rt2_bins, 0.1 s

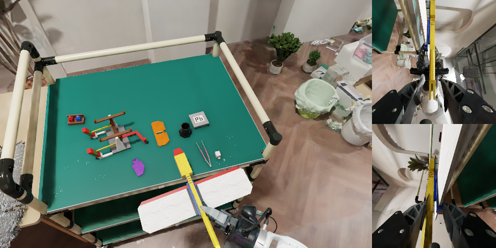R 366 -92 53, 71 71 -3, 4 -9 -99, 33. L 248 -57 56, 52 -85 10, -3 10 99, 35. Camera 183 14 767, 56 -15 -82, -24 -97 1

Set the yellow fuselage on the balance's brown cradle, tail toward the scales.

0 128 128 128 128 128 128 255 127 128 128 128 128 128 153
